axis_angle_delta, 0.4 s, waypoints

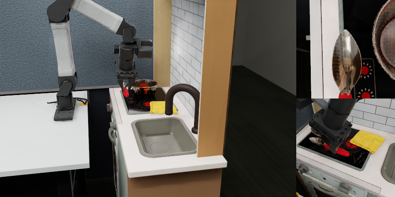R 237 19 59, -4 43 -90, 100 0 -4, 18. Camera 162 -1214 496, 12 93 -36, 99 -13 0

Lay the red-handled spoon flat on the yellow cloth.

position: 0.2 -0.4 1.1; rotation: -0.30 -0.95 -0.09 1.7; gripper: 0.0
